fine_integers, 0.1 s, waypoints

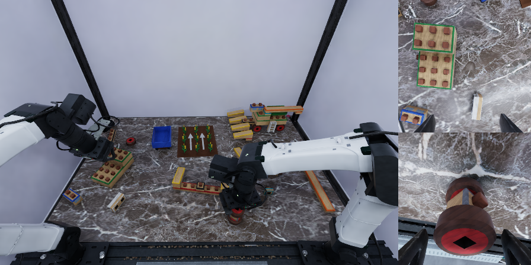R 115 -116 76, 0 0 -100, 25 -97 0, 70. L 243 333 204, 37 -10 -92, -25 -97 0, 64. Camera -179 3 660, 76 1 -65, 0 -100 -1
11471,-11622,7615,-31128,-3914,-65,7018,24315,33298,20356,30087,-3841,6035,6402

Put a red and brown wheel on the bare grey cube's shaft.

11469,-11622,7615,-31124,-3846,-72,7204,31666,34284,21495,30213,-2564,6856,6506
